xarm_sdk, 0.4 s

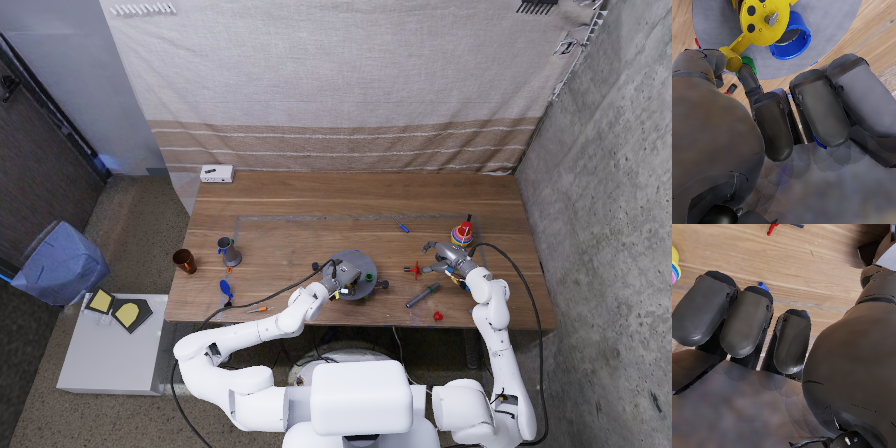R 491 -257 209, 8 45 -89, -96 29 6, 61, tips -57 -130 234, -57 -201 235, -22 -142 136, 2 -144 130, 17 -149 127. L 428 -11 152, 4 -9 -100, 97 -23 6, 10, tips -68 160 211, -67 179 213, -40 150 120, -16 154 117, 1 158 112. Camera -108 40 1402, 54 1 -84, -1 -100 -2
right.set_servo_cartesian([491.0, -256.6, 209.4, 176.4, 27.0, -108.3])
right.set_gripper_position(544)
right.move_thumb(-56.5, -129.6, 234.4)
right.move_index(-56.8, -201.4, 235.1)
right.move_middle(-21.8, -142.1, 136.1)
right.move_ring(1.8, -144.0, 130.1)
right.move_little(17.3, -148.7, 126.7)
left.set_servo_cartesian([427.7, -10.9, 152.2, 176.6, 4.5, 76.7])
left.set_gripper_position(93)
left.move_thumb(-68.0, 159.5, 211.0)
left.move_index(-67.1, 179.1, 213.4)
left.move_middle(-39.8, 149.5, 119.6)
left.move_ring(-15.6, 153.7, 116.7)
left.move_little(1.0, 157.9, 111.8)

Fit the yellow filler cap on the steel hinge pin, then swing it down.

right.set_servo_cartesian([491.1, -256.6, 209.5, 176.4, 27.0, -108.3])
right.set_gripper_position(531)
right.move_thumb(-56.7, -129.3, 234.4)
right.move_index(-57.0, -201.8, 235.1)
right.move_ring(1.8, -143.9, 130.3)
left.set_servo_cartesian([423.5, -20.9, 136.7, 176.7, -6.5, 76.7])
left.set_gripper_position(0)
left.move_thumb(-68.1, 159.3, 211.1)
left.move_index(-67.0, 179.0, 213.3)
left.move_little(1.1, 157.8, 111.9)
